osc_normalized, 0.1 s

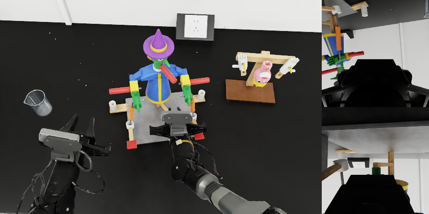R 533 -65 76, 93 3 -36, -4 100 0, 20. L 445 175 200, 98 -13 -17, 15 98 13, 35. Camera 135 -4 824, 49 -2 -87, -3 -100 1

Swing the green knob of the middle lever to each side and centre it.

[0.000, 0.000, 0.000, 0.000, 0.000, 0.000, 0.58, 0.000, 0.000, 0.000, 0.000, 0.000, 0.000, 0.16]
